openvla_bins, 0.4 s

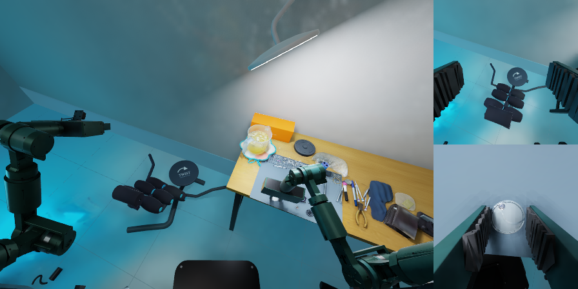R 269 241 860, 6 46 88, 95 26 -20, 32. L -446 -67 692, 2 -14 99, 100 3 -2, 80. Base. Camera 830, 0 -64 -77

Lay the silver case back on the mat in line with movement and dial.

128 127 128 129 128 128 144 128 128 128 128 128 128 255 128 128 128
